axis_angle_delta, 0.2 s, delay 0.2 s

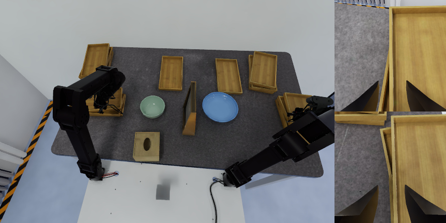R 288 -621 130, 65 -7 -76, -11 -99 -1, 31. L 316 352 102, -9 66 -75, 99 14 0, 31. Camera -135 -31 834, 50 3 -86, 4 -100 -1

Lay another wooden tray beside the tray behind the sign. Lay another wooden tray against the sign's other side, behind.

right position: 0.5 -0.1 -0.9; rotation: 0.76 0.55 0.35 0.1; gripper: 3.2
left position: -0.2 0.5 -0.9; rotation: 0.32 0.93 0.19 0.4; gripper: 3.2
